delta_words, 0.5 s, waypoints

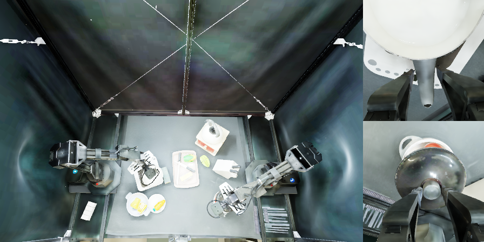R 266 1108 111, -1 100 0, -51 0 86, 26. L -197 1193 304, 0 100 0, -72 0 -70, 30. Camera 1250, 2 89 45, 100 -3 0

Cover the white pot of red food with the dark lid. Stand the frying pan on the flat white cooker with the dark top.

R down 25 away 1 cw 1 close 26 L right 2 up 37 near 5 tipaway 0 open 29
